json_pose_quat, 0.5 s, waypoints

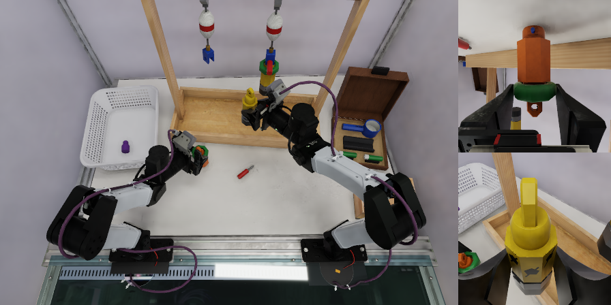R 373 -42 263, 70 71 1, 71 -70 -1, 44. L 310 130 94, 74 -61 -28, 63 78 -1, 62. Camera -180 3 948, 50 2 -87, 0 -100 -2
{"right": {"position": [0.373, -0.042, 0.263], "rotation": [0.277, -0.650, -0.268, -0.655], "gripper": 0.044}, "left": {"position": [0.310, 0.130, 0.094], "rotation": [0.563, 0.264, 0.755, -0.206], "gripper": 0.062}}

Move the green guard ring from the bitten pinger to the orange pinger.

{"right": {"gripper": 0.030}, "left": {"position": [0.311, 0.127, 0.091], "rotation": [0.576, 0.261, 0.746, -0.209], "gripper": 0.044}}
